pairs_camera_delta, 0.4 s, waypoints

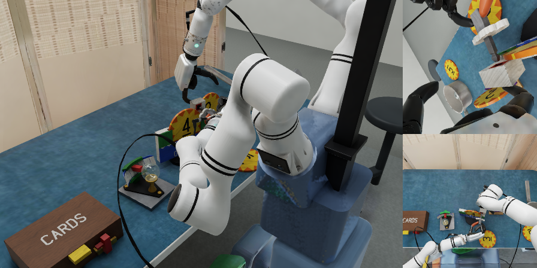R 10 -140 1220, 66 54 52, -74 59 32, 96, tips -1 73 142, -9 154 157, -18 81 95, -35 85 84, -51 84 72. L 34 -59 1165, -49 -5 87, 84 -30 46, 15, tips 0 94 119, 20 111 155, 26 76 99, 42 76 86, 54 81 69. Camera 762, 0 -84 -55

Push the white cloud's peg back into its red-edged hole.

R: position x=+0 y=+0 z=+0 grip=+7 thumb thumb_x=+0 thumb_y=+0 thumb_z=+0 index index_x=+0 index_y=+0 index_z=+0 | L: position x=-11 y=-9 z=+13 rotation rx=-0.1 ry=-1.6 rz=-1.0 grip=-15 thumb thumb_x=+0 thumb_y=+0 thumb_z=+0 index index_x=+0 index_y=-1 index_z=+0
